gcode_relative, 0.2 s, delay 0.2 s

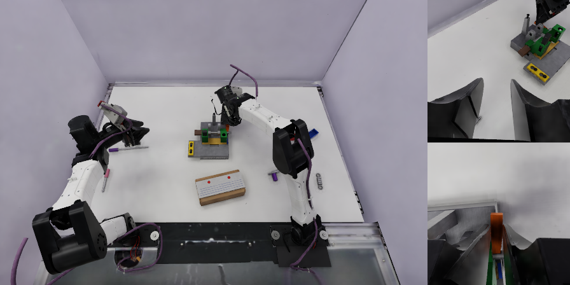R 467 -63 63, 53 -2 -85, -10 -99 -5, 14. L 343 262 208, 70 -70 -15, -71 -70 0, 38. Camera -109 13 853, 51 -1 -86, -1 -100 1

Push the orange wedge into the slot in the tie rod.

T1 G91 G1 X-3.8 Y-0.8 Z0.8 A0.1 B-0.2 C0.0 S0.0
T2 G91 G1 X0.0 Y0.0 Z0.0 A0.0 B0.0 C0.0 S38.7
